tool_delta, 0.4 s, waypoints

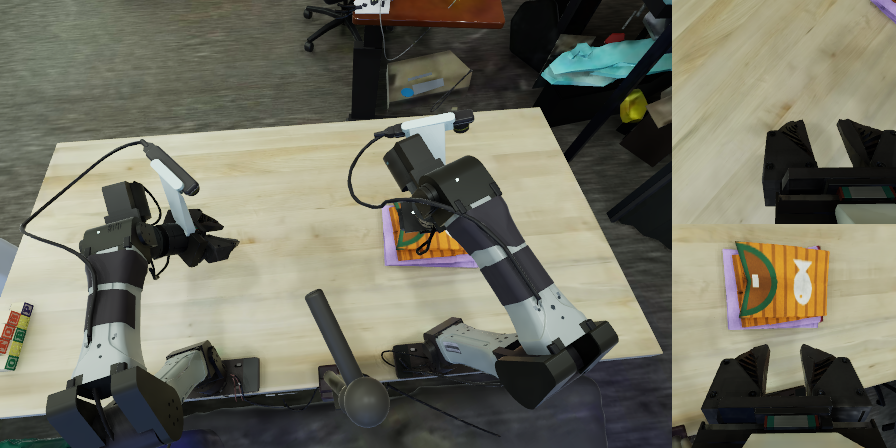R 187 633 354, 25 89 39, 96 -28 1, 38. L -243 681 361, 49 72 50, 72 -1 -69, 39. Camera 851, -1 87 48, 100 1 0

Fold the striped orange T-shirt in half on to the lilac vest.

R508494502502502500501 L500501500500500501501
